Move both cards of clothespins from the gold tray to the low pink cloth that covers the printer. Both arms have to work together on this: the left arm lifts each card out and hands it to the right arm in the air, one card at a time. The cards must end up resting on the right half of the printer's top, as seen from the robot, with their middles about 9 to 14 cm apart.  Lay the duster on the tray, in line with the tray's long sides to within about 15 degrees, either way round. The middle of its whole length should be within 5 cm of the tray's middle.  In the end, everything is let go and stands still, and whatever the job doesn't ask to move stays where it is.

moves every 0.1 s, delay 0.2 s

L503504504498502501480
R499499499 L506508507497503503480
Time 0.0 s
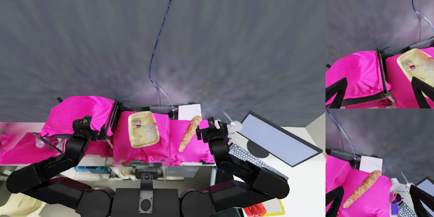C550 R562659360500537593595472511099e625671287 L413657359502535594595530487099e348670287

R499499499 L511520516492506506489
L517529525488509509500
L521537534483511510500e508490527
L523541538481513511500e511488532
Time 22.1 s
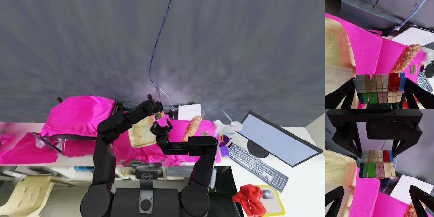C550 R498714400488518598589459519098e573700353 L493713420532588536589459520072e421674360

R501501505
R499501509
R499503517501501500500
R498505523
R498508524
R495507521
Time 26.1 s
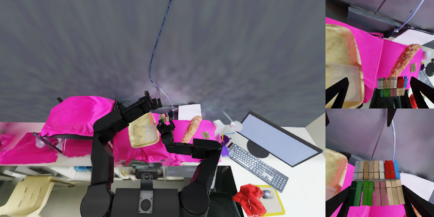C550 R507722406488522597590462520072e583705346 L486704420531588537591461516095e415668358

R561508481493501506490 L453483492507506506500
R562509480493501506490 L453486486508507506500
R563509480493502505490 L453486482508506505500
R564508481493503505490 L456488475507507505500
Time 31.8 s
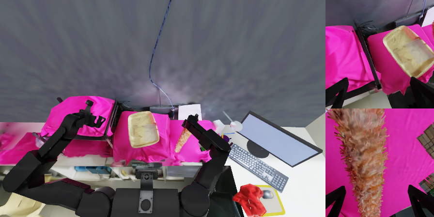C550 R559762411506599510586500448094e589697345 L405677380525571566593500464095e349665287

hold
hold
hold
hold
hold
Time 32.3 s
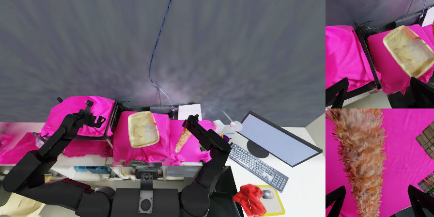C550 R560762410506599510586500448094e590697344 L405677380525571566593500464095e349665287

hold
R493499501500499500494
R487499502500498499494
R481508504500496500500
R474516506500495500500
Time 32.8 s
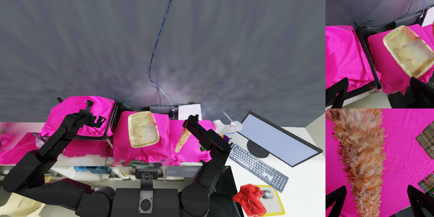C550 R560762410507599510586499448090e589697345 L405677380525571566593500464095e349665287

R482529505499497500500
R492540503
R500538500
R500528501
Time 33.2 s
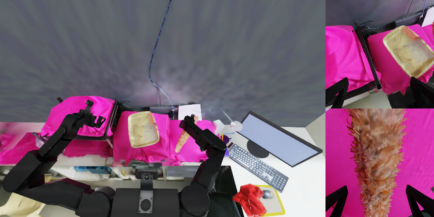C550 R553768413507599511588499453088e585700347 L405677380525571566593500464095e349665287

R496515503
R494509502
R494506501
R494505500
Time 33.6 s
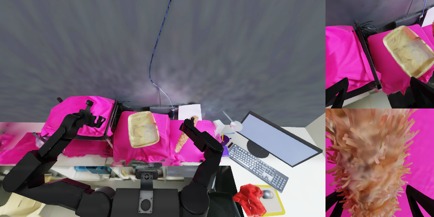C550 R555778413508599510588498452088e583706347 L405677380525571566593500464095e349665287

R494503500
R494503500
R493503500500500501460
R495502500500500501460
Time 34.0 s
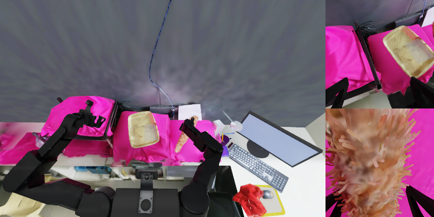C550 R555778413508599510588498452088e582706347 L405677380525571566593500464095e349665287

R497501500500500501460
R501500500500500500462
R501500500500500500477
R501500500500500500481
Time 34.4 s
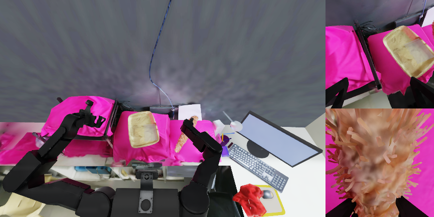C550 R553779413507599510588499452037e582707347 L405677380525571566593500464095e349665287

R501500500500500500481
R501500500500500500481
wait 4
R501494500
R501489499
R502474498
R504461497
R503446499503498499490
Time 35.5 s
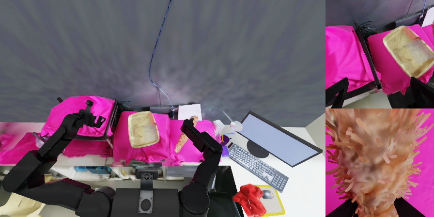C550 R553778412506600508587499452035e582706347 L405677380525571566593500464095e349665287

R502442496502498499490
R496441491502495499490
R492441488503493498490
R482445484503489498490
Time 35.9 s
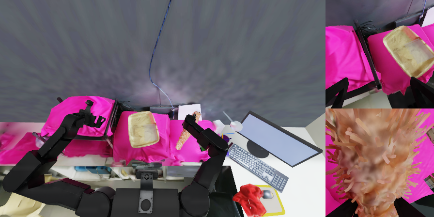C550 R554759410505600508587500451035e587695346 L405677380525571566593500464095e349665287

R474448481503486499490
R463456482503485499490e494456502
R457463486503485498490e485457506
R449471493503484497490
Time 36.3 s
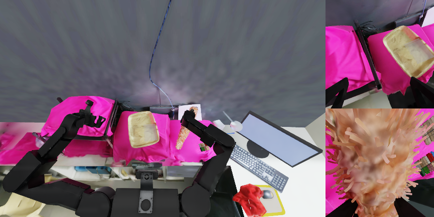C550 R546739404503599510593501462035e589681346 L405677380525571566593500464095e349665287

R436482497503483498490
R433490498501484499490
R433492499501484499490e453482520
R436493504502486499490e450482518
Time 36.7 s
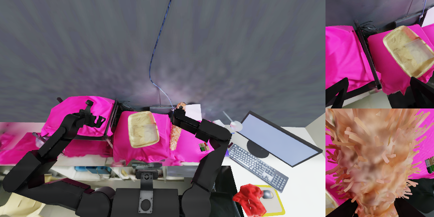C550 R526729401502599513598501481035e579671350 L405677380525571566593500464095e349665287

R440495509503487497490
R440502511502487498490
R440507511502487499490
R441509510502490499490
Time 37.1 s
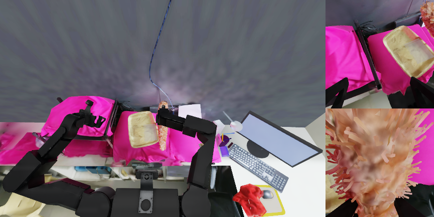C550 R499728401498599514600501503035e560667358 L405677380525571566593500464095e349665287

R441513509501492499490
R447513508501494498490
R456512507501496498490e451502500
R473509506e466499498
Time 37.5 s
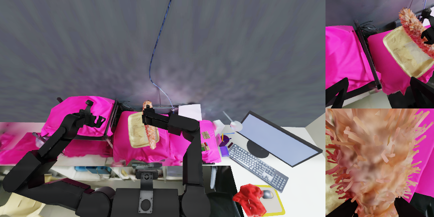C550 R474731404496599515598501520035e540669361 L405677380525571566593500464095e349665287

R485506504
R495503504
R499502502
R500502499
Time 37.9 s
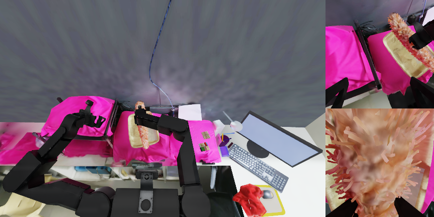C550 R463734406496599516597500522035e527670361 L405677380525571566593500464095e349665287

R499502499
R499502498
R500502498
R499501498
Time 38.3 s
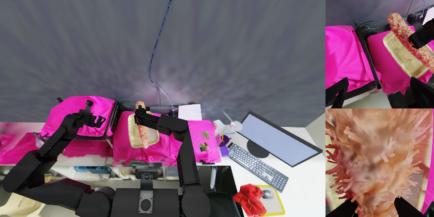C550 R463734406496599516598500522035e526670361 L405677380525571566593500464095e349665287

hold
hold
hold
hold
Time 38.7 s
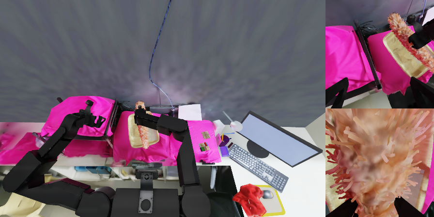C550 R463735406497599516598499522035e526670361 L405677380525571566593500464095e349665287

hold
R500504500
R500508500
R500515498
R500520497500500501490
R500519498
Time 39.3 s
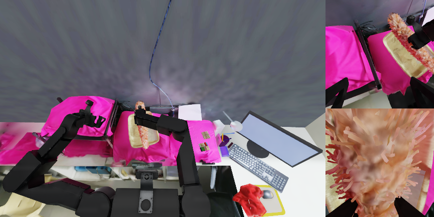C550 R462736406497599517598500522035e526671361 L405677380525571566593500464095e349665287

R501514498
R501507501
R502504502
R502503502
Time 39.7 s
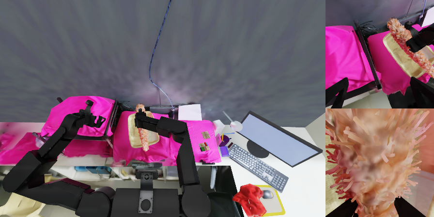C550 R462743405496599516598500522035e526676362 L405677380525571566593500464095e349665287

R502501502
R502500502
R502500502
R502500502501500500532
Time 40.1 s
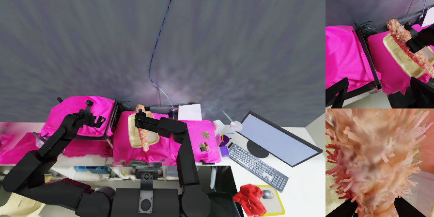C550 R462744405496599516598501522035e526676362 L405677380525571566593500464095e349665287

R502500501501500500532
R501500500500500500524
R501501500500500500505
hold
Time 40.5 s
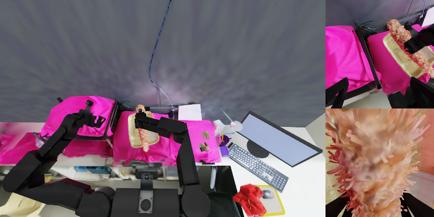C550 R462744406496598517598500522062e526676362 L405677380525571566593500464095e349665287

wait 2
R501495499
R501490498
R501477497
R501466497
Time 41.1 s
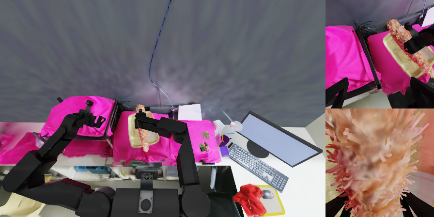C550 R463744405496599517598500522065e526676362 L405677380525571566593500464095e349665287

R509457498
R515456495
R530459496
R540463497
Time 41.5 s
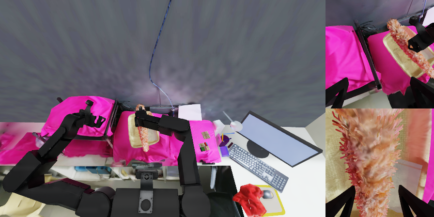C550 R466733404498599517598499522065e530669361 L405677380525571566593500464095e349665287

R551468497
R555470497
R549473497e544472483
R542477497e535473482
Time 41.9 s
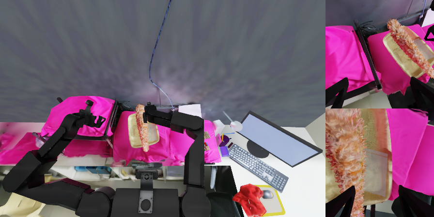C550 R484720403497598517598499521065e547659358 L405677380525571566593500464095e349665287

R530483499
R519491497
R508497497
R502498498
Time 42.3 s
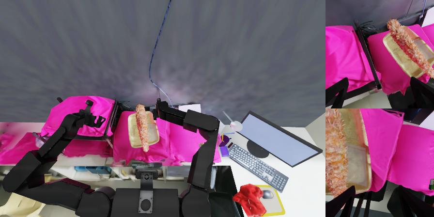C550 R499712403495598518598501521065e561652353 L405677380525571566593500464095e349665287

R499497499
R499497499
R499497499
R499497499
R499498499
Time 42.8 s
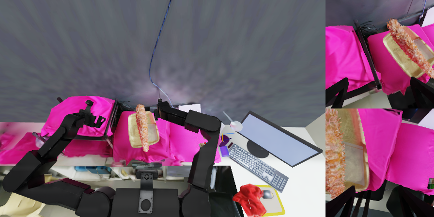C550 R500712403496598518598500522065e563651352 L405677380525571566593500464095e349665287

hold
hold
hold
hold
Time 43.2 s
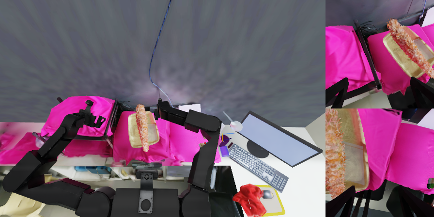C550 R500711403496598518598500522065e563651352 L405677380525571566593500464095e349665287

hold
hold
hold
hold
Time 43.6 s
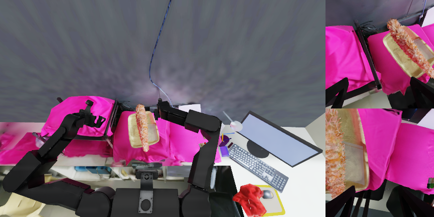C550 R500711403496598517598500522065e563651352 L405677380525571566593500464095e349665287

hold
hold
hold
hold
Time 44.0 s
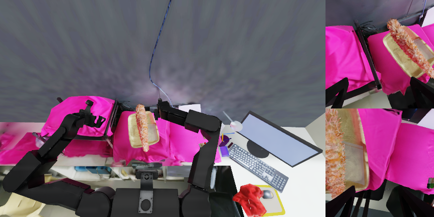C550 R500711403496598517598500522065e563651352 L405677380525571566593500464095e349665287

hold
hold
hold
hold
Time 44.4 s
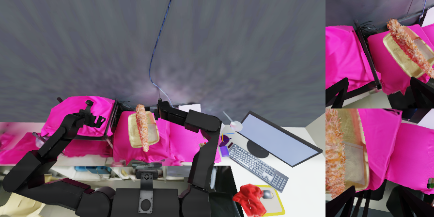C550 R500711403496598517598500522065e563651352 L405677380525571566593500464095e349665287

done
